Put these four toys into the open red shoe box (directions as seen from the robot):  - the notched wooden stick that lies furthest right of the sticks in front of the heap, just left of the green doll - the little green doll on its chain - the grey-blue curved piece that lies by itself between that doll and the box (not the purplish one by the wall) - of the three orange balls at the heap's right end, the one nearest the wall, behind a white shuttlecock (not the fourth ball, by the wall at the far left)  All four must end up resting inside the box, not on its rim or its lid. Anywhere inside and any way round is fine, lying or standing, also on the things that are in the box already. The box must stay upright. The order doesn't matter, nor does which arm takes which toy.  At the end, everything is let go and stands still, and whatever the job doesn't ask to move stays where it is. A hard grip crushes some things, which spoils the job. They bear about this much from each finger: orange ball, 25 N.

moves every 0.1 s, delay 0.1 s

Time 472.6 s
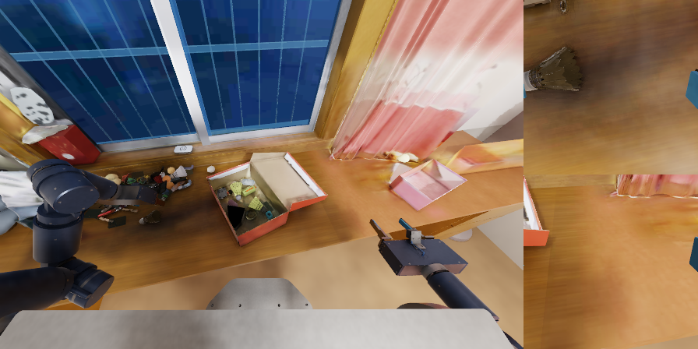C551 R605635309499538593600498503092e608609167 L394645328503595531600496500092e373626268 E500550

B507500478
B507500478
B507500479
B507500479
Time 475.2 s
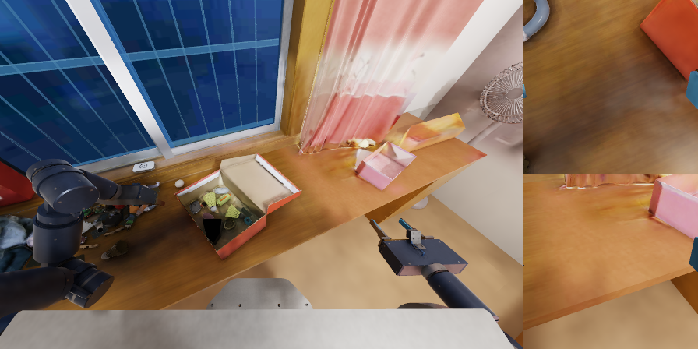C550 R604633310500538593600498501092e605608168 L391643334502595531600496505092e371624273 E500550

L462500515500469496500e503498503
L446501516499458494500e504497505
L436504511498449492500e505496506
L432509502498443491500e507496506
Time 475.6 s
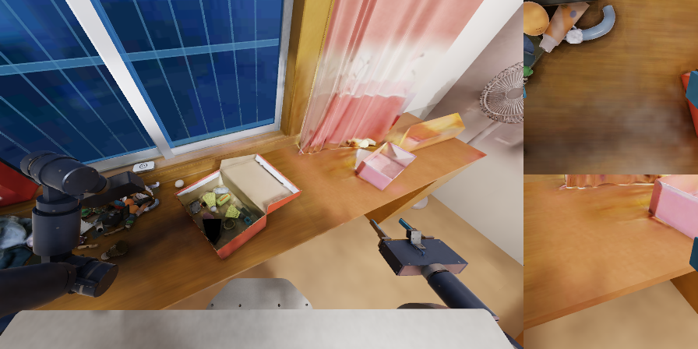C550 R604633310500538593600498501092e605608168 L366645339491596526572488568092e373623275 E500550

L434515490496442490500e508497506
L442521479495443488500e509496507
L454526472494446488500e510497506
L468527469492452489500e509496506
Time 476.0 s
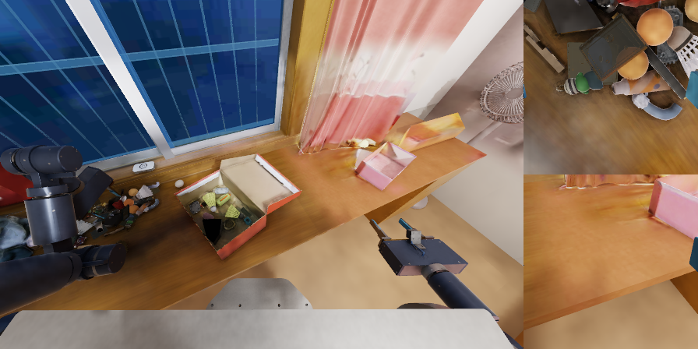C550 R604633310500538593600498501092e605608168 L344653331491599511503489599092e376622277 E500550

L482526470492460490500e508497506
L492520477494471492500e507498504
L497512486496484495500e504499503
L499504496499495499500e502499501
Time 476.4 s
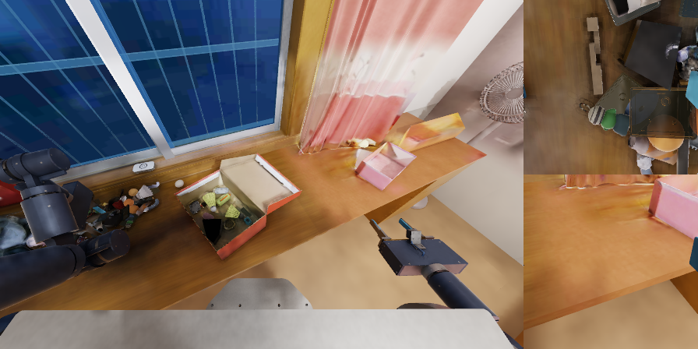C550 R604633310500538593600498501092e605608168 L339662321500600499458501591092e379621279 E500550

hold
hold
hold
hold
L501505500500500500460
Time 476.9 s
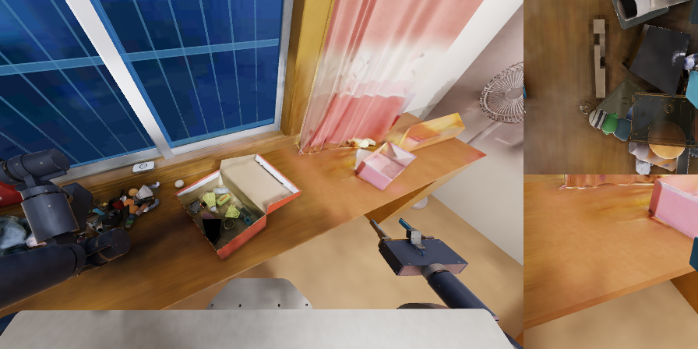C550 R604633310500538593600498501092e605608168 L339662321500600499458500591082e379621279 E500550

L503510500500500499460
L502507499500500499460
L501507499500500500466
L502509500500500500482
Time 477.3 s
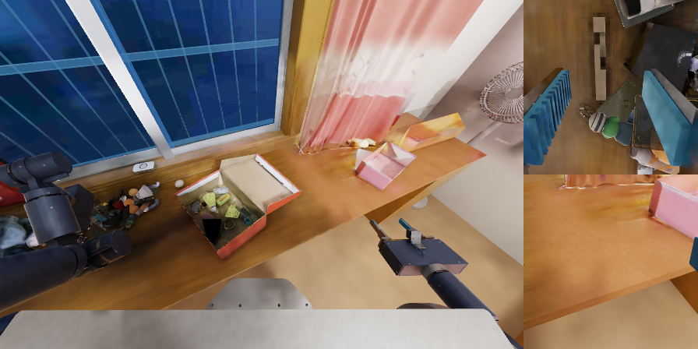C550 R604633310500538593600498501092e605608168 L340666321500600500458500591026e380622278 E500550

L502508500500500500495
L502507500
L502507500
L502507499
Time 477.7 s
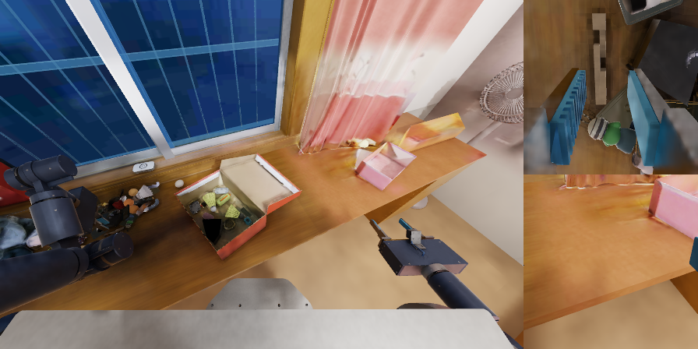C550 R604633310500538593600498501092e605608168 L341668321500600500458500591024e381623277 E500550

L502506499e507500501
L501505500e507500502
L501504501
L501504500
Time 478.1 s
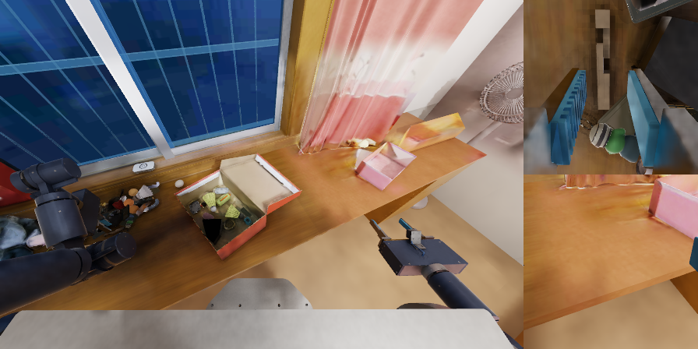C550 R604633310500538593600498501092e605608168 L341671321500600500457500590024e383624276 E500550

L501505500
L501504500
L501503500
L501502500
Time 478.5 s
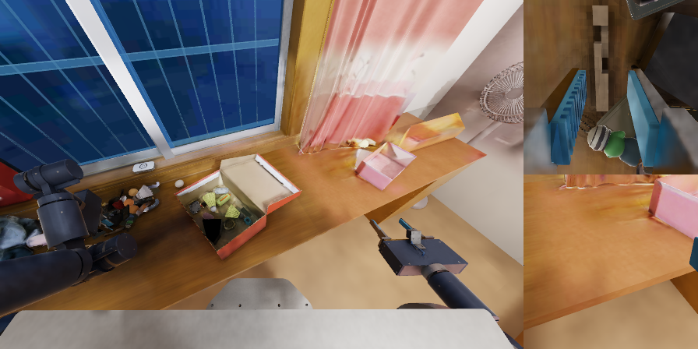C550 R604633310500538593600498501092e605608168 L342672321500600500458500591024e384624276 E500550

L501502499
L501503499
L500503500
L500502500
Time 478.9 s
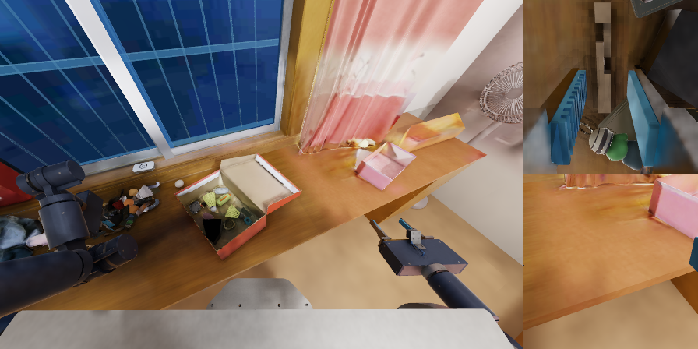C550 R604633310500538593600498501092e605608168 L342673321500600500458500591024e384624275 E500550

L501502500
L501503500
L501502500
L501502500
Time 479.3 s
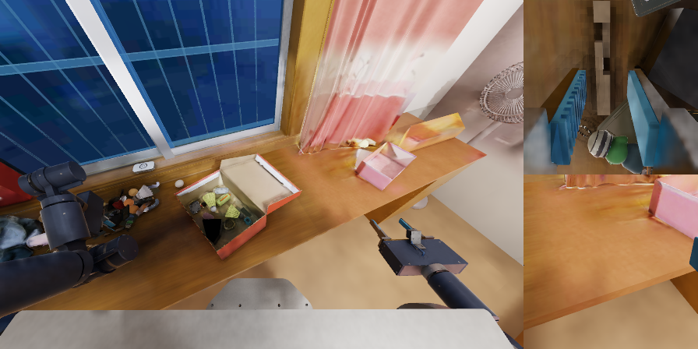C550 R604633310500538593600498501092e605608168 L342674321500600500458500591024e385625275 E500550

L500503500
L500503499
L501502500e504499503
L500500500e504498504
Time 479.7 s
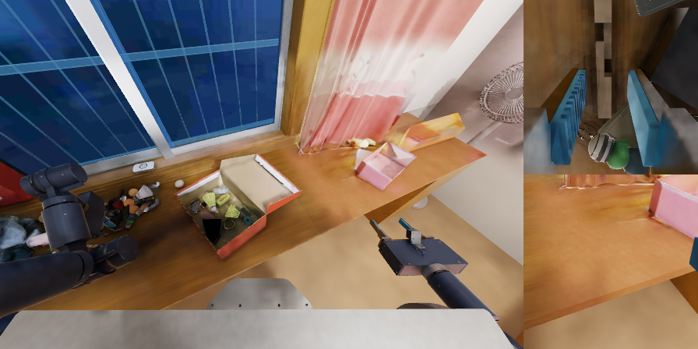C550 R604633310500538593600498501092e605608168 L342676320500600499457501590024e385625275 E500550

hold
hold
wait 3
L501502500
L501505499
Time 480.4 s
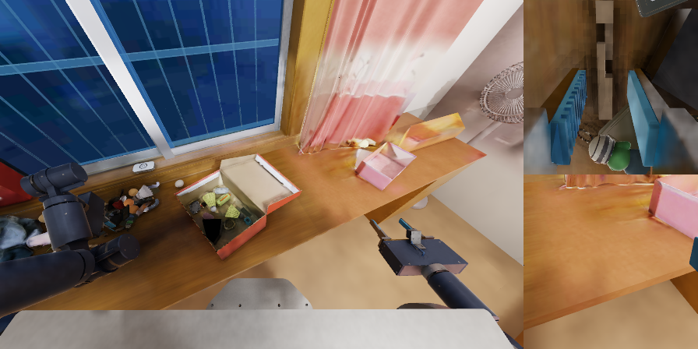C550 R604633310500538593600498501092e605608168 L342676321500600500457500590024e386625275 E500550

L501507499499499500500
L500508500
L500506500
L500505500
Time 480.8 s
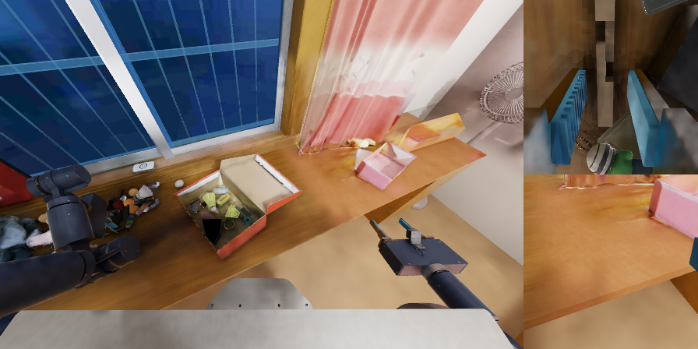C550 R604633310500538593600498501092e605608168 L343678321500600499457501590024e386625275 E500550

L500503500500500500476
L500501500500500500476
L500500500500500500493
L500500500500500500493
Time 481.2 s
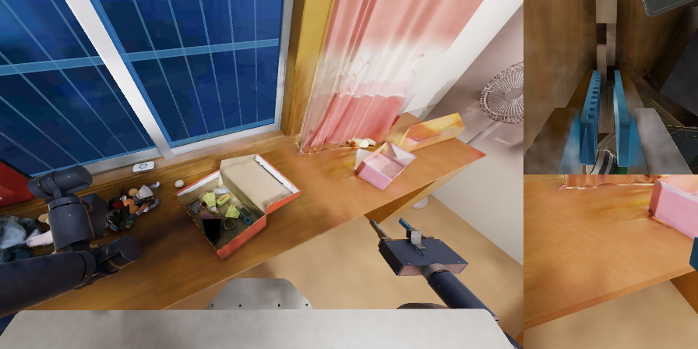C550 R604633310500538593600498501092e605608168 L342679321500600499457501590008e386625275 E500550

L500500500500500500493
L500495500
L500489500
L500487500
L500487500
L500487500
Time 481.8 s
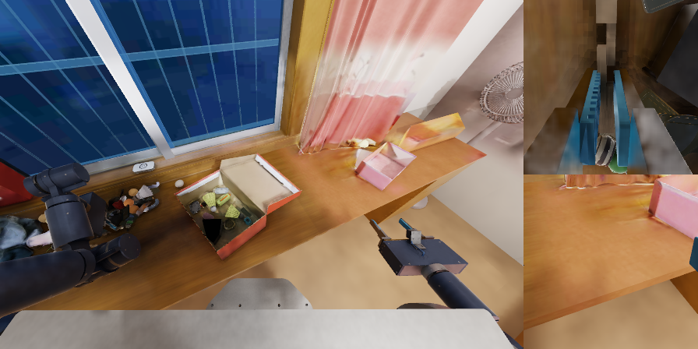C550 R604633310500538593600498501092e605608168 L343675320501600499456501590008e386624276 E500550

L500487500
L499488500
L499488500
L500487501
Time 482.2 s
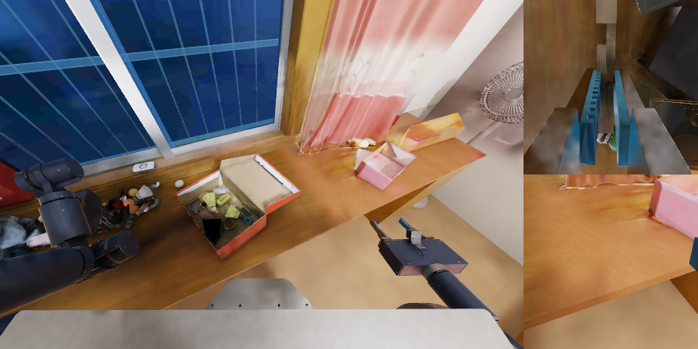C550 R604633310500538593600498501092e605608168 L343670320501600499456501590008e385623278 E500550

L500487501
L500492500
L500498500e504498503
Le504498503
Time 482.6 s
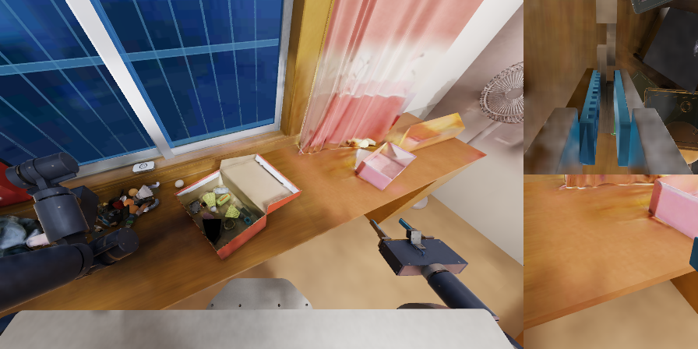C550 R604633310500538593600498501092e605608168 L343666320500600499457501590008e385622279 E500550

hold
hold
hold
L502498504501501500493e500499501
L509494514502504500493e500498503
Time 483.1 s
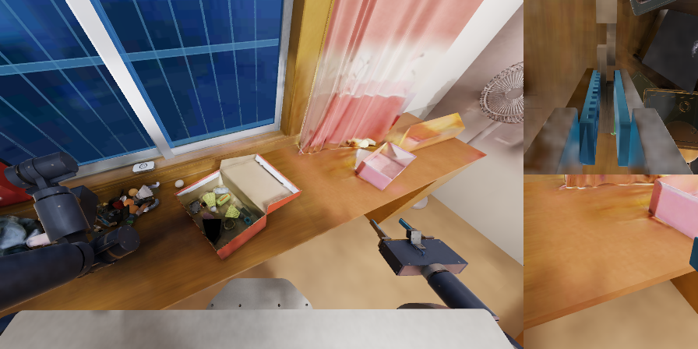C550 R604633310500538593600498501092e605608168 L343666321500600499457501590008e386621281 E500550

L518489527504509499493e500495507
L528483537505513499493e501493510
L539478543506517499493e501491512
L550474546507520498493e501490514
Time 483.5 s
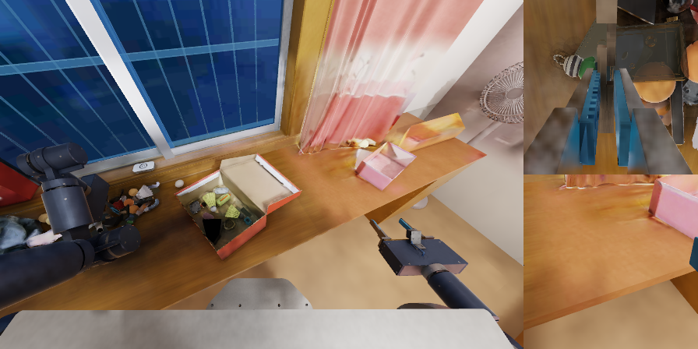C550 R604633310500538593600498501092e605608168 L358658339503600508479493597008e386618285 E500550

L559471544506523498493e502487516
L567470538505525499493e503486517
L571471530504526500493e504485517
L574473519502528500493e505484518
